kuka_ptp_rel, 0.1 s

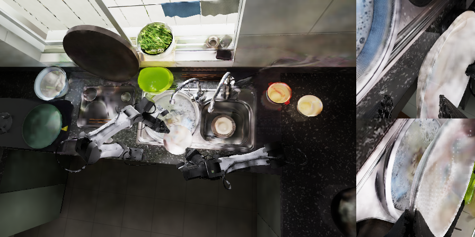R joints 108 49 34 -43 41 -44, 43 -80 134, 51 57 -64, 42 49 77, 5. L joints -36 82 51 -45 51 -18, 137 46 128, -34 -72 -61, -26 -55 79, 42. Camera -6 -211 1155, 20 19 -96, 9 -98 -17

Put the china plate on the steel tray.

R: PTP_REL {A1 -0.02, A2 -0.03, A3 -0.10, A4 0.09, A5 0.01, A6 -0.02}
R: GRIP(0.4)
L: PTP_REL {A1 0.03, A2 0.06, A3 -0.02, A4 0.11, A5 0.15, A6 0.07}
L: GRIP(42.4)
